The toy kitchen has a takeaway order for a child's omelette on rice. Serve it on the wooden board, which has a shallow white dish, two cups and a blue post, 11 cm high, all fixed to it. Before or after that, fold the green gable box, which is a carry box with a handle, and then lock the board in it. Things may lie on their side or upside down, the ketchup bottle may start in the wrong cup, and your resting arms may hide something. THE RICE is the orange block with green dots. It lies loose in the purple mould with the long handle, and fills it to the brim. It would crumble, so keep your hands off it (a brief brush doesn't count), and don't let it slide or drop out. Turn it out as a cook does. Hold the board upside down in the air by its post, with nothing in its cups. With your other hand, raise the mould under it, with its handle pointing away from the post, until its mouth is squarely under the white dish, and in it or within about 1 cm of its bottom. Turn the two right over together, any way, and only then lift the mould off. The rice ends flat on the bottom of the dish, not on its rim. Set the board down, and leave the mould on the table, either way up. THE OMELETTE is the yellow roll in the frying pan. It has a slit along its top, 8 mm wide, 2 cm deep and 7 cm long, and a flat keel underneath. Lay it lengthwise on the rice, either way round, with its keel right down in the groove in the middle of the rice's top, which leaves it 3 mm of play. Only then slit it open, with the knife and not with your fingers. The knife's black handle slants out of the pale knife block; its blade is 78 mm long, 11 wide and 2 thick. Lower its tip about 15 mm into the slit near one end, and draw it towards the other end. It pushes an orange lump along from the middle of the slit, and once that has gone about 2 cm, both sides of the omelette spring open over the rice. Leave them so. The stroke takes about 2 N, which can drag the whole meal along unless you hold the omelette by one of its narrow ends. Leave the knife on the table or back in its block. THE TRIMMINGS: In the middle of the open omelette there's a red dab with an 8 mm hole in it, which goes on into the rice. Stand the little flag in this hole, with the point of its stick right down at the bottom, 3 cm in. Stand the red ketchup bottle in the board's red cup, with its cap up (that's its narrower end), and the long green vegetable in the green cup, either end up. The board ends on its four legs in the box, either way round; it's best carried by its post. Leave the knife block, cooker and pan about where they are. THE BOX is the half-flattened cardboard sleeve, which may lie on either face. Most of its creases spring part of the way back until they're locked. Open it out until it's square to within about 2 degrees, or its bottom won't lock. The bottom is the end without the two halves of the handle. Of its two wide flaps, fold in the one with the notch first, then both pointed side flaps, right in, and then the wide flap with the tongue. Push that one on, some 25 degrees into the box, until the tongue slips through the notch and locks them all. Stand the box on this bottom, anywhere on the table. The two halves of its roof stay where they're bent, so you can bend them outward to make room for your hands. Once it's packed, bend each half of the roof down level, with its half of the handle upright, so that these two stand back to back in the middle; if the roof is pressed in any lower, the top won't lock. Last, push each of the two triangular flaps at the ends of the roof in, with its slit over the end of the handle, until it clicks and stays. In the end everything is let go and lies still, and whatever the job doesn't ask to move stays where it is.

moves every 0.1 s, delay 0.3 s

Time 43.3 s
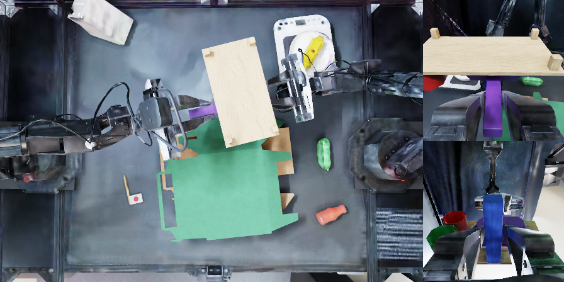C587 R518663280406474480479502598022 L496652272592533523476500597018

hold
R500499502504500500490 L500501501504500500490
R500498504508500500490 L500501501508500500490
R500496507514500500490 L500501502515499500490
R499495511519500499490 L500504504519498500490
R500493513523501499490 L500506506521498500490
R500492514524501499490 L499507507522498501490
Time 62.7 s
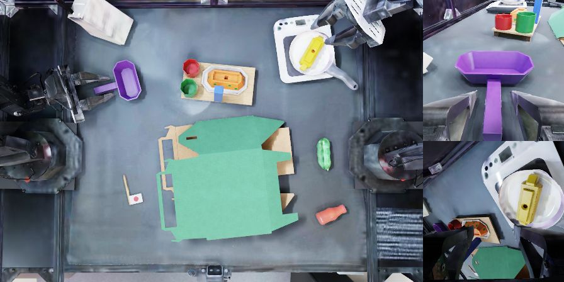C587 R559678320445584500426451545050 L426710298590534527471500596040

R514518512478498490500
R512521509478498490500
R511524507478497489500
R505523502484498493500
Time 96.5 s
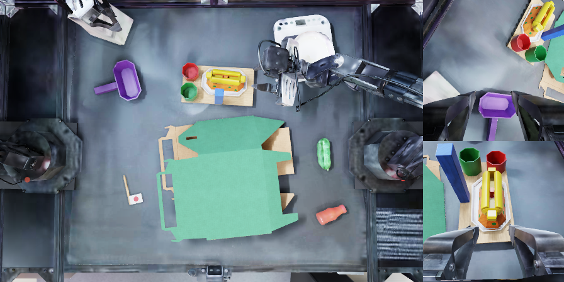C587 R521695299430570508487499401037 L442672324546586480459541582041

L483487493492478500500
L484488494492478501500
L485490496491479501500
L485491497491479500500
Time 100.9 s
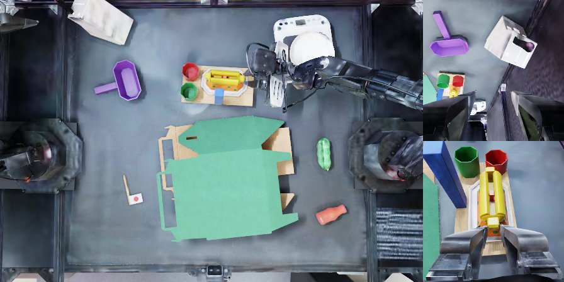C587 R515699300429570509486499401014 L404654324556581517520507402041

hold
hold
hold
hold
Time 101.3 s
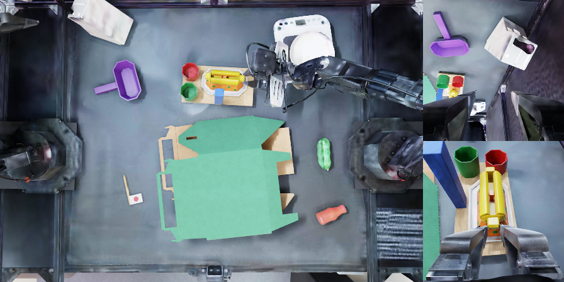C587 R515699300429570509486499401014 L404655325555582517520506402041

hold
L497501502495493498500
L494502504491486497500
L492501506489482496500
L491501506489482496500
L491501507488482496500
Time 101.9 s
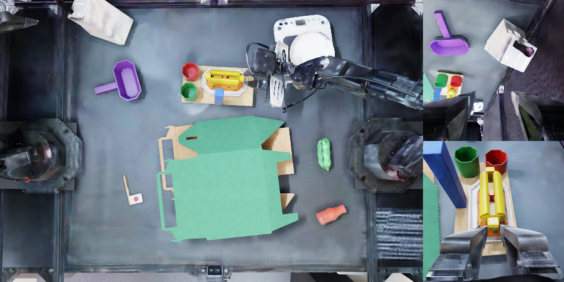C587 R515699300429570509486499401014 L403655325555582517526502403041

L491501507488482495500
L492500508489482495500
L492500509489481496500
L492501510488482496500
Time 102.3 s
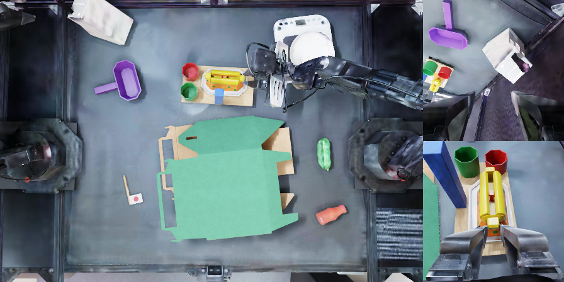C587 R515699300429570509486499401014 L399657327555582517550484415041

L493502510488482496500
L493504511487483496500
L494504511487483496500
L495506513486483496500
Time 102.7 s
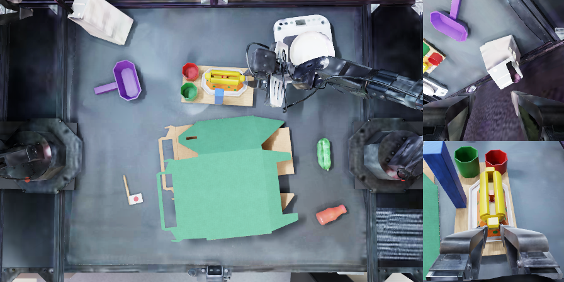C587 R515699300429570509486499401014 L397659329555582517565470430041

L496507514486484495500
L499513517484486495500
L501515520484487496500
L503510515490492497500
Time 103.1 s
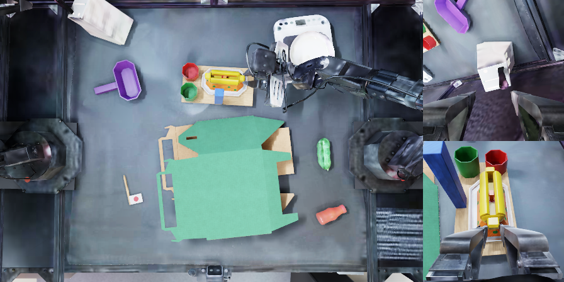C587 R515699300429570509486499401014 L395663333556582514576456452041

L508508511495497498500
L511508508498500499500
L513509507
L512506506499501499500
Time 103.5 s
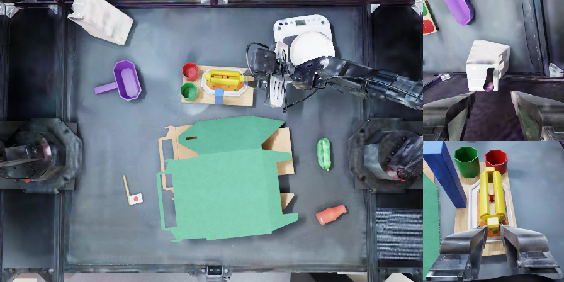C587 R515699300429570509486499401014 L394669338558581508580446472041

L510504505
L509504504
L508503504500500500500
L509502503499500499500
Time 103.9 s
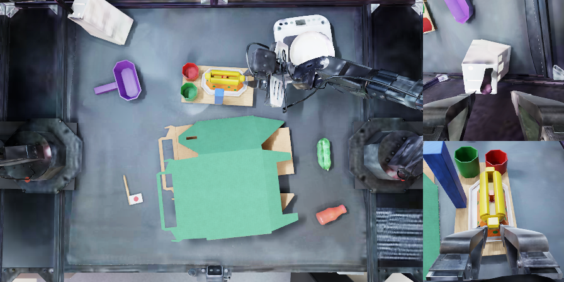C587 R515699300429570509486499401014 L396673340558581505579445473041

L508502503
L507501502
L506498502
L505497501
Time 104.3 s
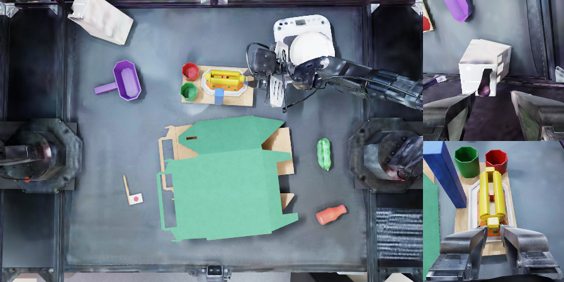C587 R515699300429570509486499401014 L398676341558581504579444475041

L505496500
L504496500
L505496500
L504496500
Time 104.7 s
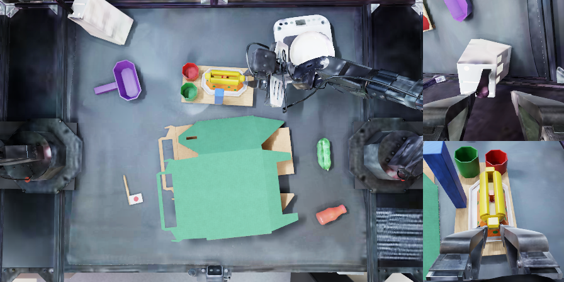C587 R515699300429570509486499401014 L398677341558581504579444475041

L502496500
L501496500
L500497501
L500496501
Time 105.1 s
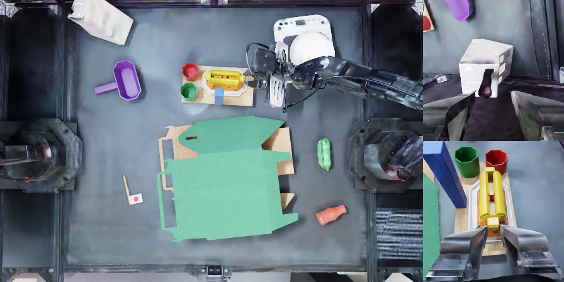C587 R515699300429570509486499401014 L400676341559581504579444474041

L500497500
L500498500
hold
hold
hold
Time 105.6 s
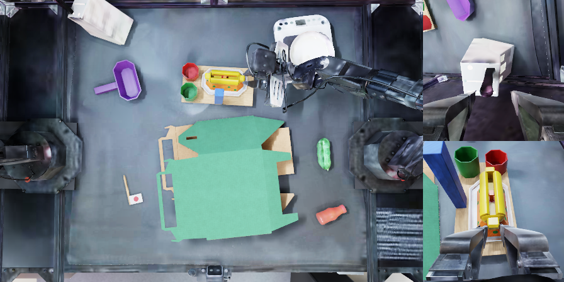C587 R515699300429570509486499401014 L400676342559581504579444474041

L504507500
L509512500
L510515499
L509516497
L507516497
L505515497
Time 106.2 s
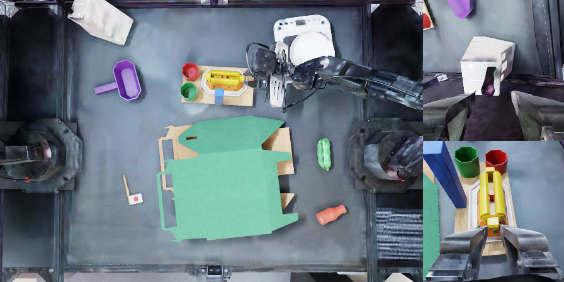C587 R515699300429570509486499401014 L401676342559581505579445474041

L504515497
L504515497
L504514496
L503513497
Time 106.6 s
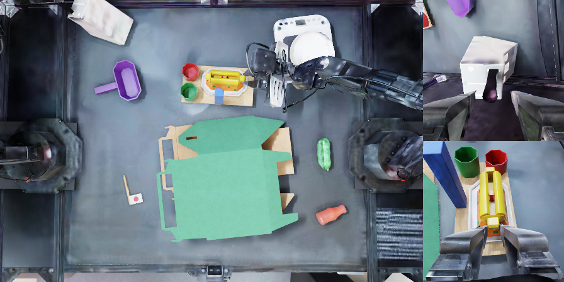C587 R515699300429570509486499401014 L404679342559581506579445474041

L503512497
L502511497
L502511496
L501510496497501500460
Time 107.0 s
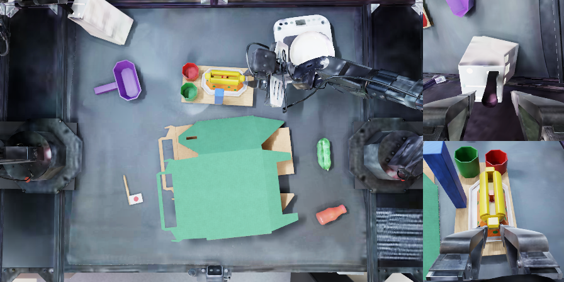C587 R515699300429570509486499401014 L405681342559581506579445474041

L500509497497501500460
L500508497498501500474
L500508497498501500488
L500508498498501500488
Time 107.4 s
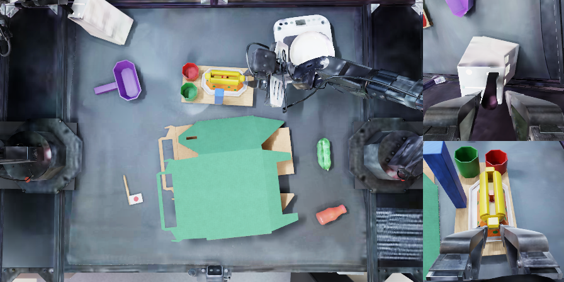C587 R515699300429570509486499401014 L405681342559581506579445474020

L500508497498500500488
L499507498
L500507497
L500507497
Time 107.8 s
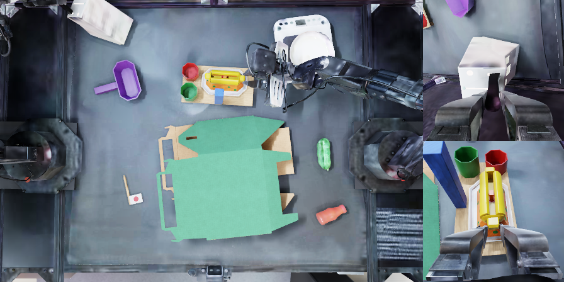C587 R515699300429570509486499401014 L405681342559581506579444474013

L500506498
L500506498
L500506498
L500506498
L499506498
L500506498
L499506498
L500507497
L499506498
L500506498
L492494500
L484482503
L478471505
L473464510
L473461511
L474461510
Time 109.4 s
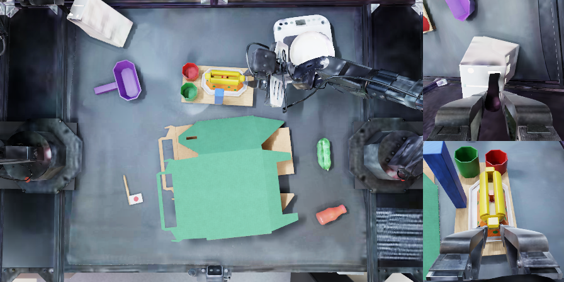C587 R515699300429570509486499401014 L404679342559581503578444473013

L478459508504501501490
L482457506508502502490
L496460500512507503490
L507463495516512504490
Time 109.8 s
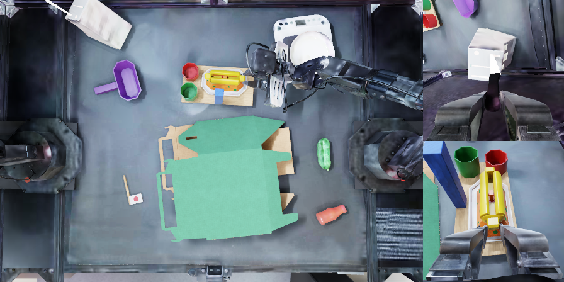C587 R515699300429570509486499401014 L396667344559581503578444473013

L517469491517516504490
L524473490516518504490
L527478489515518503490
L527481489514519503490
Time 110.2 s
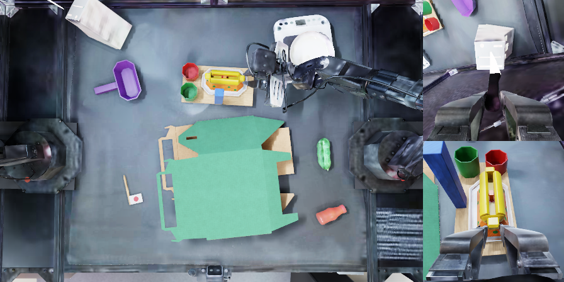C587 R515699300429570509486499401014 L396656344557582507576451456013

L527483488514519503490
L527486487513520503490
L527487488513520503490
L526489487512520502490
